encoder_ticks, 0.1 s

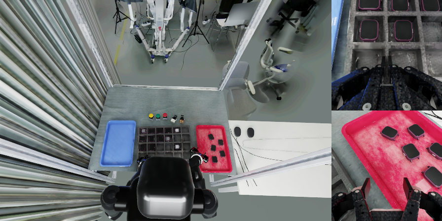R joints 10 -8 15 -116 94 52 68, 325 -289 75, 55 -37 -75, -57 -82 -2, 63. L joints 13 7 -35 -115 -94 38 -64, 277 125 41, 57 3 -82, 6 -100 0, 7. Camera 11 -18 1283, 48 1 -88, 4 -100 1
2157,1956,2222,723,3116,2638,2819,63,2196,2129,1651,736,981,2479,1325,7

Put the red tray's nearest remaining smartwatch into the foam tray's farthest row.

2232,1957,2115,683,3097,2634,2814,64,2196,2129,1651,736,981,2479,1325,0
